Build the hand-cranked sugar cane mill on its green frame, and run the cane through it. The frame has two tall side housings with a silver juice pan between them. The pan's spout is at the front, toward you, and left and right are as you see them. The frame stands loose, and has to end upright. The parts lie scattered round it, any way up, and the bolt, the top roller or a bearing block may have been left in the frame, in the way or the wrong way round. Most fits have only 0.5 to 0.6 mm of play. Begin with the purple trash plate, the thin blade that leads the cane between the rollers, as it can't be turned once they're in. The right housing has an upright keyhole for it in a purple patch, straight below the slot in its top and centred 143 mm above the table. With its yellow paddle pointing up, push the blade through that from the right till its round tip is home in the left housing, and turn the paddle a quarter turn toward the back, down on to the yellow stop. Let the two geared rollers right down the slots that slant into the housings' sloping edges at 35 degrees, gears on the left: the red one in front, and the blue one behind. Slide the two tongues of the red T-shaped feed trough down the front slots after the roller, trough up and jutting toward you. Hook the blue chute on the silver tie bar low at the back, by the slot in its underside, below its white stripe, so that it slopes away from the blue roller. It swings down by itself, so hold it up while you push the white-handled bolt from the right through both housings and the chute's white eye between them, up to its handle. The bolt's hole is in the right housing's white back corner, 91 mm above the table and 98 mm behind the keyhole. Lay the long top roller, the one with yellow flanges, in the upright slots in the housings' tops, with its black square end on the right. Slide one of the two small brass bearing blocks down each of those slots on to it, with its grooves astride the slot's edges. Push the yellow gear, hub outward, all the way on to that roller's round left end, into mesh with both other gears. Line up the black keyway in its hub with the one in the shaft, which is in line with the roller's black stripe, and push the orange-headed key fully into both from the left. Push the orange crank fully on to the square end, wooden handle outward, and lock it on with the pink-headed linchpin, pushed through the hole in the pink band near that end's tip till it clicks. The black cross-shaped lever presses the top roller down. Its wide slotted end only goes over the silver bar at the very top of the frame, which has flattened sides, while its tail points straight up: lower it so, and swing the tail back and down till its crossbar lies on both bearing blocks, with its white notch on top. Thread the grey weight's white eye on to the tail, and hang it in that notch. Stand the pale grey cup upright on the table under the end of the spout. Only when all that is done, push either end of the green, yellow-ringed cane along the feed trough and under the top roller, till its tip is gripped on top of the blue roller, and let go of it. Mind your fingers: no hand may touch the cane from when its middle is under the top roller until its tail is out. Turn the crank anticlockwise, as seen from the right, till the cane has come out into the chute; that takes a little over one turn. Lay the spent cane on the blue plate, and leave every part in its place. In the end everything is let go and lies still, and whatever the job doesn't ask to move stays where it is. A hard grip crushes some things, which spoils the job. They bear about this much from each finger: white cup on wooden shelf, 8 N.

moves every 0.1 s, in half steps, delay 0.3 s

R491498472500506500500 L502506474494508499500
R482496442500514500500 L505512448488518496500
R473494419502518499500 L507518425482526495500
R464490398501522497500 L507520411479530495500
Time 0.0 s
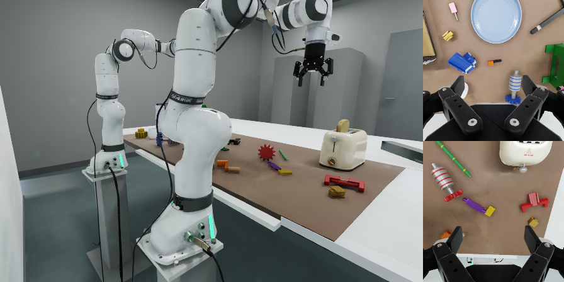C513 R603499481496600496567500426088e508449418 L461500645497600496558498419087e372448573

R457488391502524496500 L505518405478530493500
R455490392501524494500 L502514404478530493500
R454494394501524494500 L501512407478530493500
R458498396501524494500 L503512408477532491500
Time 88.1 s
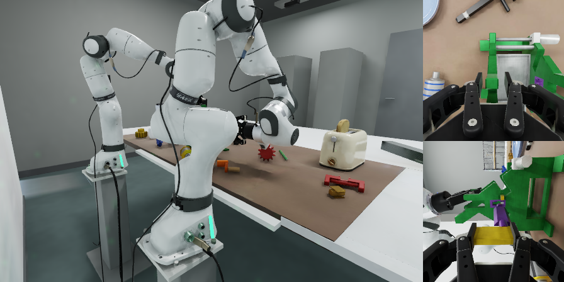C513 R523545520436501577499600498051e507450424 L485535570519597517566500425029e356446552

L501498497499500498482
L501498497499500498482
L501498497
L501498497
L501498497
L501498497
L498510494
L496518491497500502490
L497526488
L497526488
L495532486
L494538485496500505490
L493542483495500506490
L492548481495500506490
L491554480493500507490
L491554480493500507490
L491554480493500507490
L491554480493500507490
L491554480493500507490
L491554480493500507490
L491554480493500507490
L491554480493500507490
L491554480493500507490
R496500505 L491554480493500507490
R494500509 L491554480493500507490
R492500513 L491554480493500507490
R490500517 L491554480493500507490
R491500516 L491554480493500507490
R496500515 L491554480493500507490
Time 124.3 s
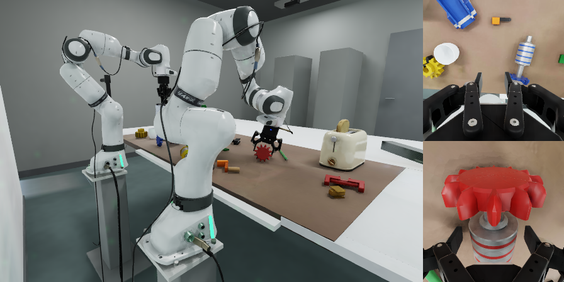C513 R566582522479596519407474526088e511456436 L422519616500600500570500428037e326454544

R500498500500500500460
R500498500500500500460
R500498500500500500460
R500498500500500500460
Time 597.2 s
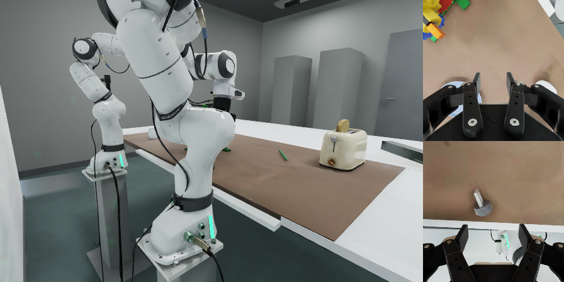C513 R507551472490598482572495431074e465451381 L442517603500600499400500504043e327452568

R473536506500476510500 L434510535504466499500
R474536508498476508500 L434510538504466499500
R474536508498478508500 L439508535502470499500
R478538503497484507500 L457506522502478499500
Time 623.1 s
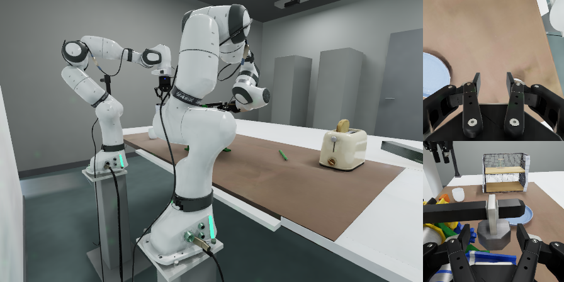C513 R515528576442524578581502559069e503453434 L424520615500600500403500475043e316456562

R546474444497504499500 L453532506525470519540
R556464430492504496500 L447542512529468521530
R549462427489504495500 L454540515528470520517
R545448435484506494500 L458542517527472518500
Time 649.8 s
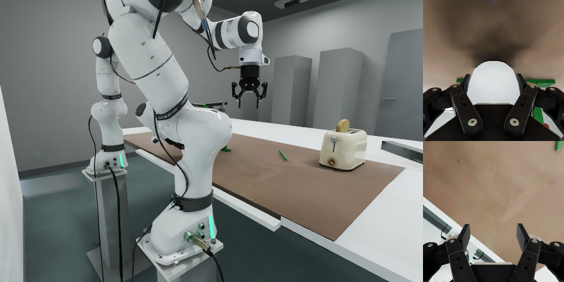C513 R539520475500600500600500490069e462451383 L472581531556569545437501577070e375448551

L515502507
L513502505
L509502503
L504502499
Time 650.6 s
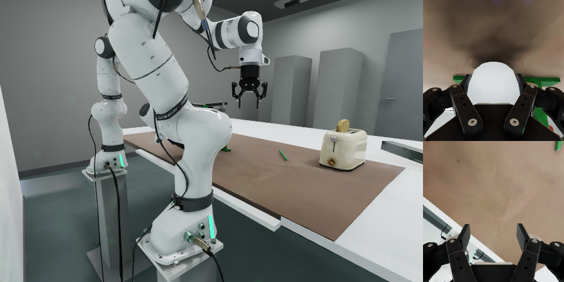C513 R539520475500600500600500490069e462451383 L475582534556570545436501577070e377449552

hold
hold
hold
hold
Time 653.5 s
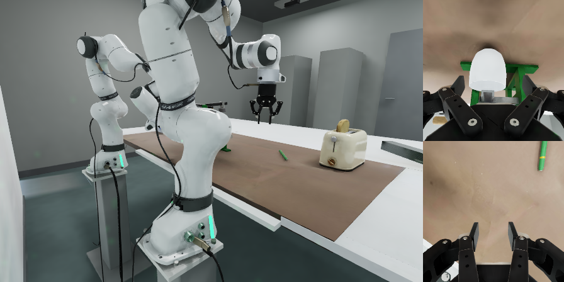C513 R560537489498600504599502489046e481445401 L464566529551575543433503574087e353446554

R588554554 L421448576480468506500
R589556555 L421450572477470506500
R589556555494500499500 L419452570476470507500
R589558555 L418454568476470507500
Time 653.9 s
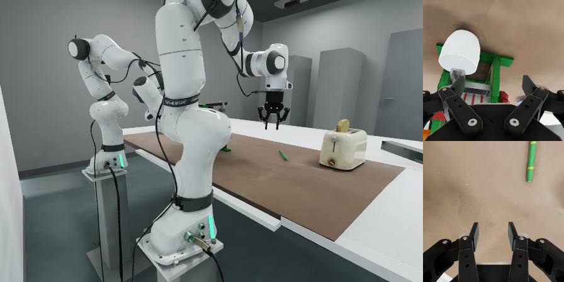C513 R571545495498600504599502489046e492445410 L458558542542580543422507562087e338448559

R589558555495500496500 L419456565476470507500
R587560556495500496500 L419458563474470508500
R586560555495500496500 L419460558474472508500
R568568546495500496500 L420462557472472509500
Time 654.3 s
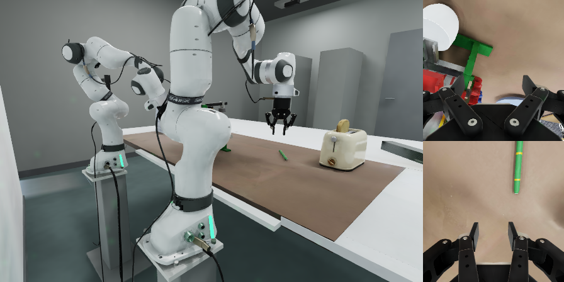C513 R581552501498600503599503488046e502448418 L451551554533585541413511549087e324453566

R554576536 L420462557472472509500
R539580529 L423462558472472509500
R526560521 L426458558472470509500e430558521
R520536515 L429456559472470509500e439554513
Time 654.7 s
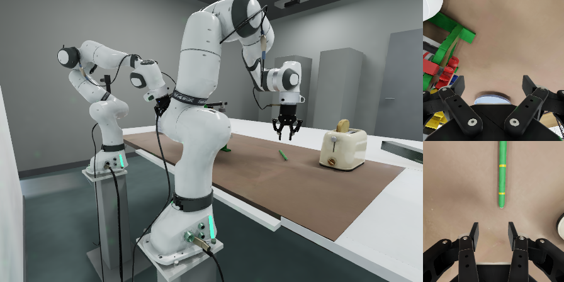C513 R590559506498600502599502489046e511452425 L444545564526589537407512536087e314458571

R516516513 L429454556471472510500
R515504511 L433456554470472509500
R512504511 L431456552470472509500
R508506509 L433456551470472509500
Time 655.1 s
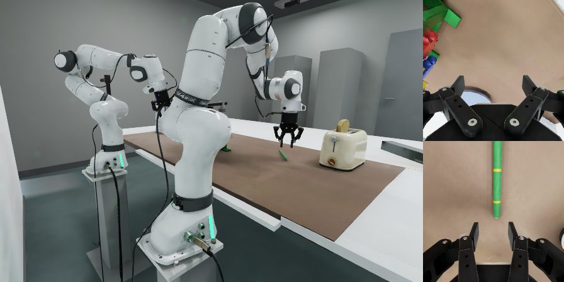C513 R593568508498600501599502489046e516455430 L435538577517594530402512518087e305465574

R503510508 L432454549471472510500
R500510507 L435454547470472509500
R499506506 L439456542470474509500
R498502504 L453468523476482507500
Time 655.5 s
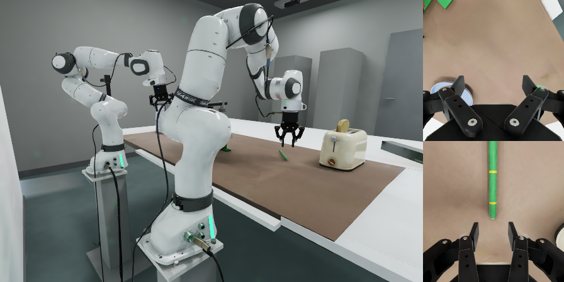C513 R595568509500600501599500489046e517455430 L427531589510597522401510501087e300469573

L459472514477486506500
R497496499 L465478505480488506500
R499496498 L465480502480488506500
R498496497 L468482500481490508500
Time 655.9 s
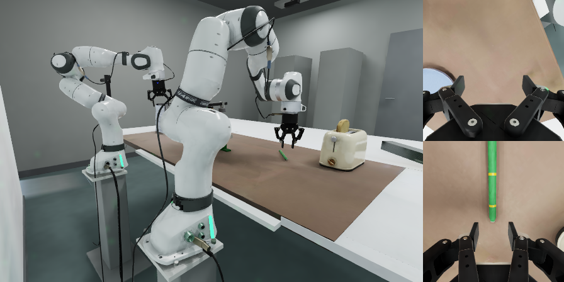C513 R595569510500600500599500488046e518456431 L420525599505599513401507487087e299470571

R498498497 L473484496483492507500
R498498497 L478486493483494507500
R498498497 L482488491485496506500
R498498497 L482490491485496506500
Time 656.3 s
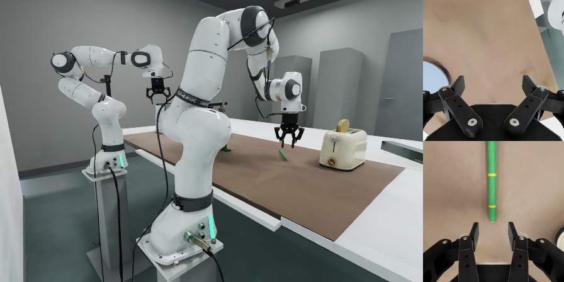C513 R595569510500600500599500488046e518456431 L417522603504600509402506480087e299470570

R498498497 L483492490486496507500
R498498497 L483492490484496509500
R498498497 L487494485486498507500
R498498497 L490496482487500506500
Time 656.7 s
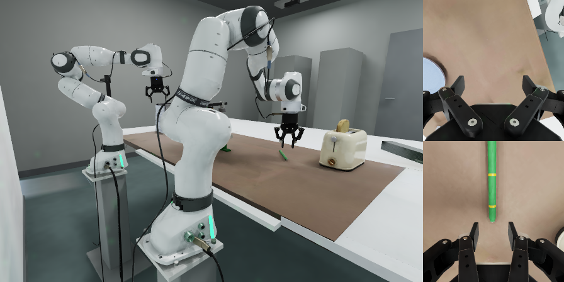C513 R595569510500600500599500488046e518456431 L415520606504600507403505477087e298471570

R498498497 L492498478488500508500
R498498497 L493500476488502508500
R498498497 L493500476488502508500
R498498497 L496500476490502507500
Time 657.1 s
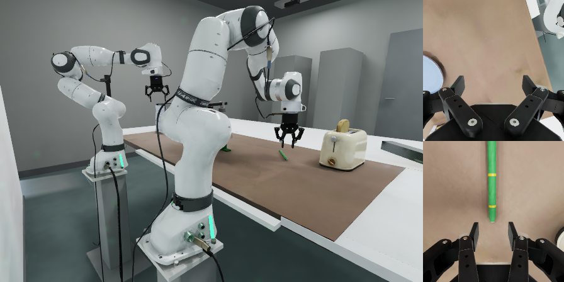C513 R595569510500600500599500488046e518456431 L414520607503600505403505475087e298471570

R498500497 L498500482492500506500
R498500497 L498500489496500505500
R498502497 L498500494
hold
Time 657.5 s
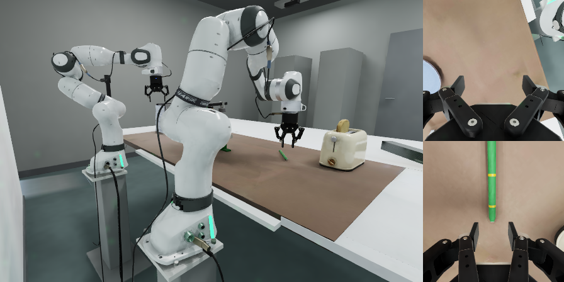C513 R595569510500600500599500488046e518456431 L413520605502600502403503475087e299470570

hold
hold
hold
hold
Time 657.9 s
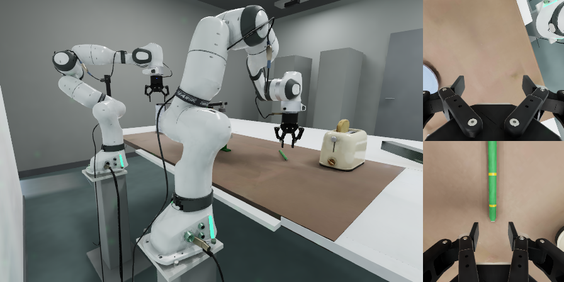C513 R595569510500600500599500488046e518456431 L413520604500600500403500475087e300469569

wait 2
R498522501
R498542501
R498544501
R503552505
R507552510
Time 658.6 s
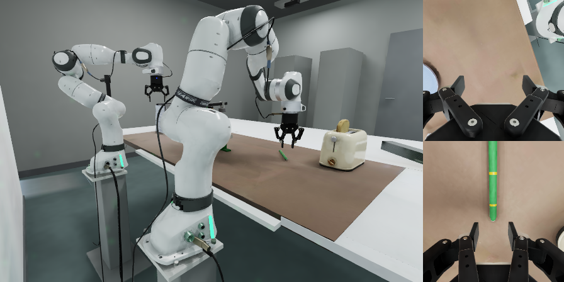C513 R594570509500600500599500488046e518456431 L413520604499600500403500475087e300468569

R510552510
R511544512
R512538511
R512534511
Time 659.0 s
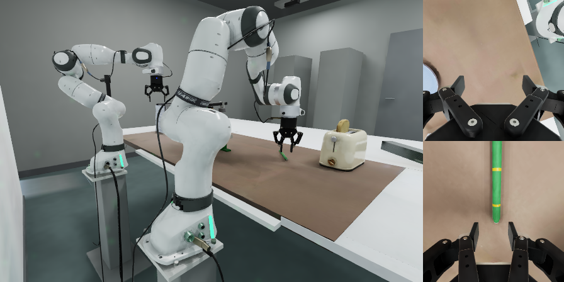C513 R593575508499600500599501489046e518457432 L413520604499600500403500475087e300468569

R512532511
R512534511
R512534511
R512534511
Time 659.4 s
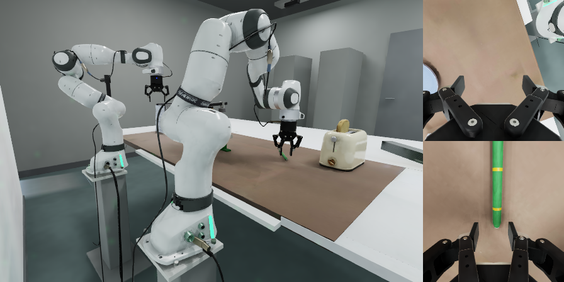C513 R593579508499600500599501489046e520458433 L413520604499600500403500475087e300468569

R512528511
R511522509
R511518509
R511514509
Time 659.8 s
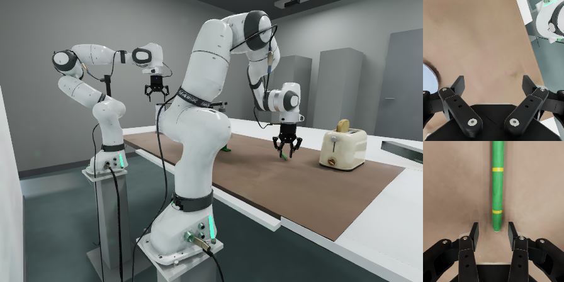C513 R593581508499600500599501489046e521458434 L413520604500600500403500475087e300469569

R511514509
R511514509
R511514509
R507510507
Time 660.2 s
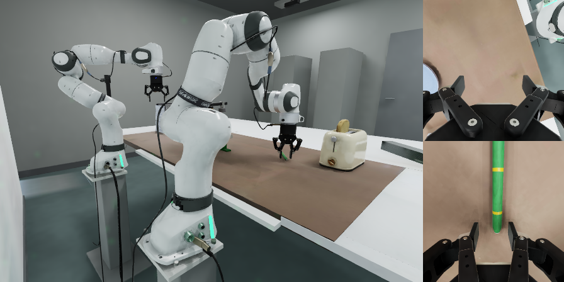C513 R593582508499600500599501489046e521459434 L413519604500600500403500475087e300469569

R507506507
R506500505
R506496505
R504496502
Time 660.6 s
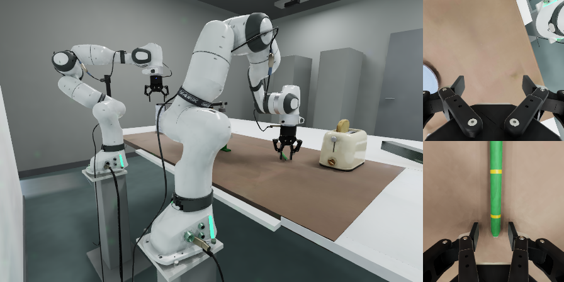C513 R594584509500600500599500489046e522460435 L413520604500600500403500475087e300469569

hold
hold
hold
hold
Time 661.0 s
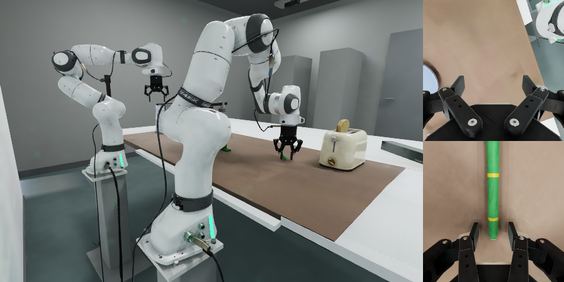C513 R595584510500600501599500488046e522460435 L413520604500600500403500475087e300469569

R498500497498500501460
R499500498498500501460
R499498498498500501460
R500498500498500501471
R500500500500500500487
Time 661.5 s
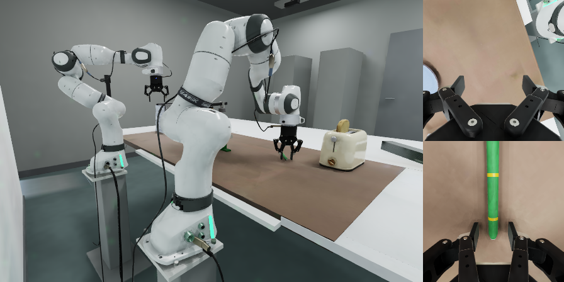C513 R595584510500600501599500488037e522460435 L413520604500600500403500475087e300469569

R501500502500500500487
R500500500500500500487
hold
hold
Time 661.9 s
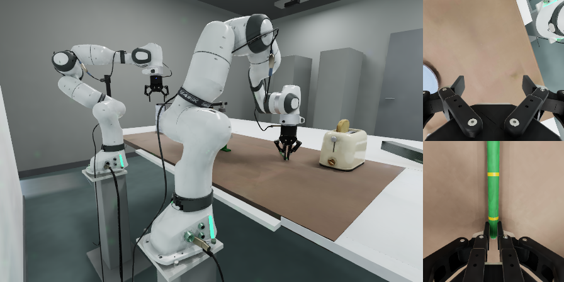C513 R595584510500600500599500488013e522460435 L413520604500600500403500475087e300469569

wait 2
R500484500
R500468500
R500434500
R497406499
R495416496
R491438494
R487468492
R485488493
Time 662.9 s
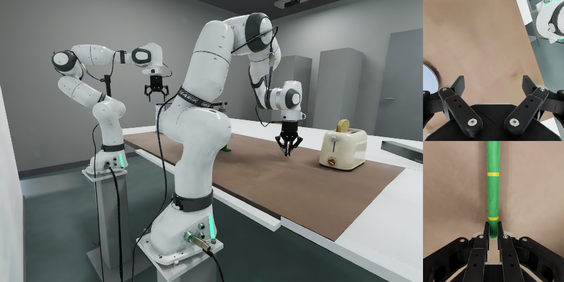C513 R596577510500600499599500488013e521459434 L413520604500600500403500475087e300469569

R487496495
R487498495
R488496494
R489494495
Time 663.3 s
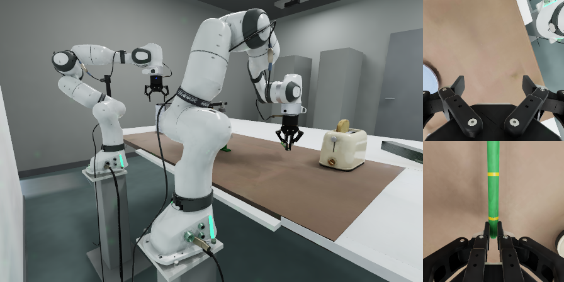C513 R596572510500600499599500488013e519457433 L413520604500600500403500475087e300469569

R493494497
R496494501
R497498502
R498500504
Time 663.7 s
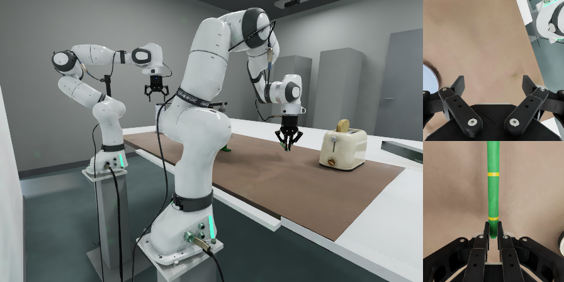C513 R595572509500600499599500488013e519457432 L413520604500600500403500475087e300469569

R499504506
R502504506
R503502505
R503502505
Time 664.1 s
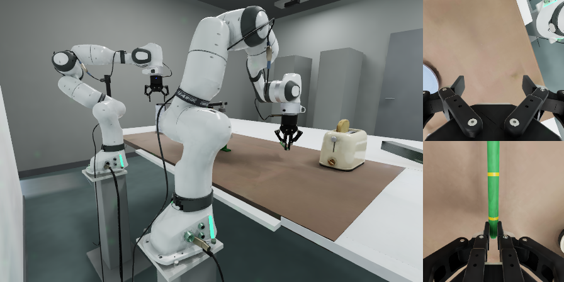C513 R594571509500600499599500488013e518456432 L413520604500600500403500475087e300469569

R502502503
R504502502
R504504502
R503504501
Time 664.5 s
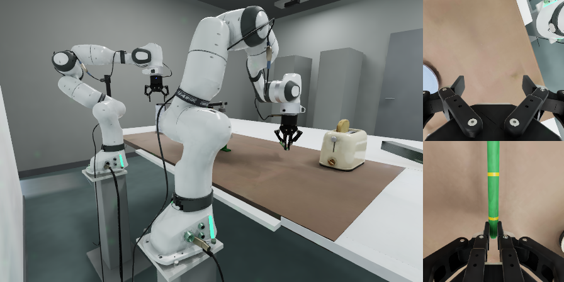C513 R594571509500600500599500488013e518456432 L413520604500600500403500475087e300469569

R503504501
R503504501
R503504501
R503504501
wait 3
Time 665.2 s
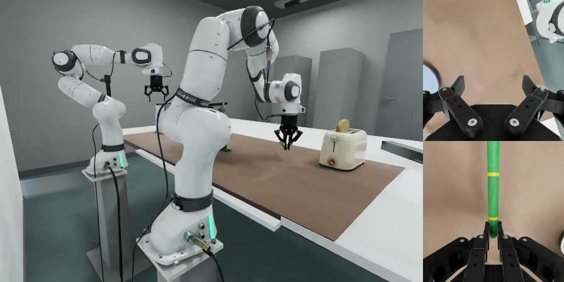C513 R594571509500600500599500488013e518456432 L413520604500600500403500475087e300469569

hold
hold
hold
R476482497506502505490
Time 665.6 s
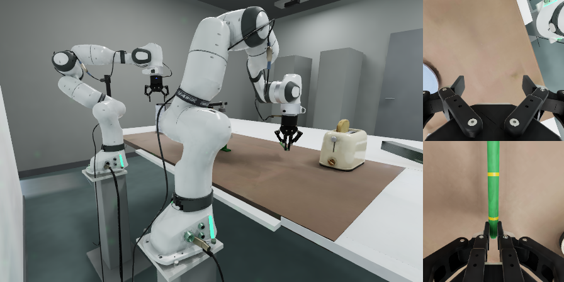C513 R594572509500600500599500488013e518456432 L413520604500600500403500475087e300469569

R450468491514506510490
R425454483518508512490
R437456475513506508490
R427450468513506508490
R419448466514508510490
R407446464516510513490
